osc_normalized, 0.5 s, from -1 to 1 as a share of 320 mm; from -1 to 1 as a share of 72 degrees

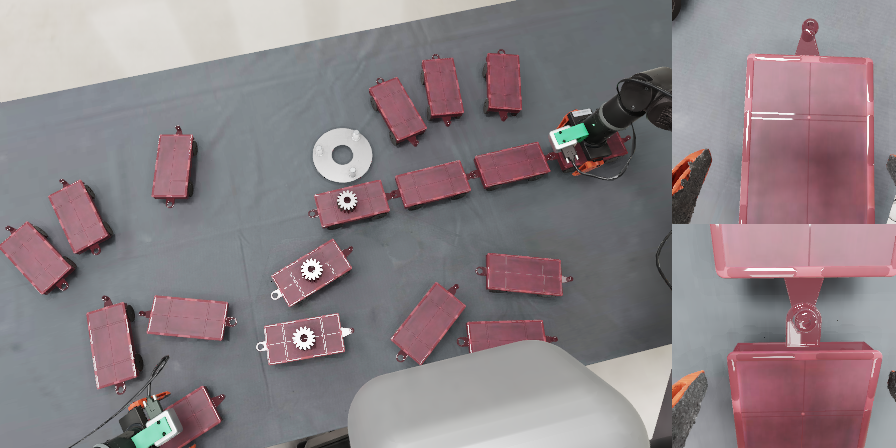R 498 -530 54, 1 9 -100, 100 -3 1, 98. L 176 398 56, 15 -47 -87, -96 -29 0, 98. Camera 214 82 923, 28 -8 -96, -26 -97 0

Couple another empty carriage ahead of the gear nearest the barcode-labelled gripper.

[0.003, 0.387, 0.074, 0.083, 0.003, 0.004, -0.81, 0.002, 0.003, -0.070, 0.001, 0.003, -0.002, -0.62]
